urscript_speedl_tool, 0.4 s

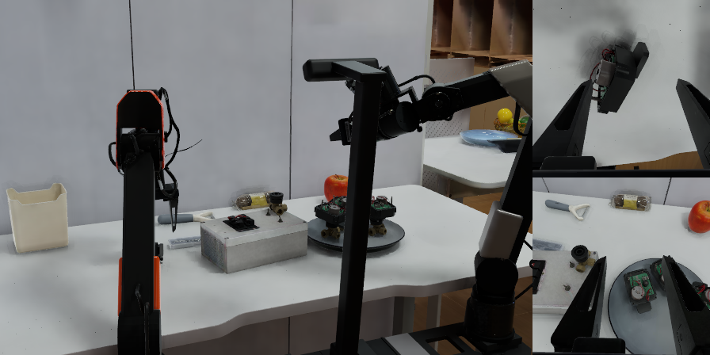R 155 277 1329, -49 34 80, 86 0 52, 44. L -224 453 1261, 7 100 -1, 96 -6 27, 69. Camera 528, 0 26 96, 100 0 0

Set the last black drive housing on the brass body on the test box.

speedl(in_tool([0.000, 0.000, 0.000, 0.00, 0.00, 0.00]), a=5) # right
rq_move(134) # right
speedl(in_tool([-0.010, -0.021, -0.001, -0.12, -0.06, -0.68]), a=5) # left
rq_move(31) # left
